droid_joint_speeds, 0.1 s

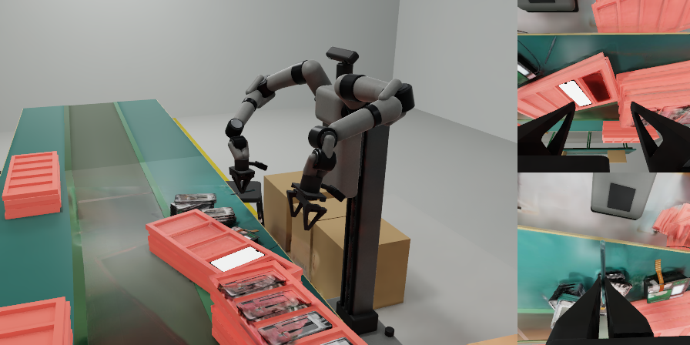R joints -54 55 -72 -109 -57 -46 -51, 338 -141 102, 2 4 -100, -17 98 4, 6. L joints -50 92 -48 -99 -97 -59 8, 368 467 249, 25 0 -97, 2 100 1, 89. Camera 929 1630 860, -33 -88 -34, -94 35 0

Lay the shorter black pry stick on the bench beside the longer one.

[0.32, -0.38, 0.13, -0.37, 0.45, 1.12, -0.82, 0.98, 0.00, 0.00, 0.00, 0.00, 0.00, 0.00, 0.00, 0.01]
